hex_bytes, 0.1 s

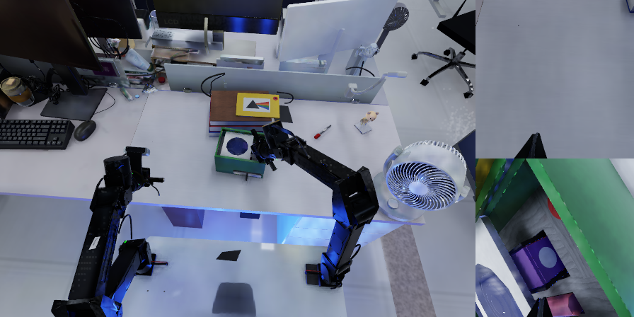R 79 830 539, -40 79 46, 50 61 -61, 0. L -291 776 416, 4 71 70, 100 1 -6, 0. Camera 932, 2 85 52, 100 -2 0

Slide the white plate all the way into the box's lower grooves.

7E77EA814800800800FFF800800800800800800FFF
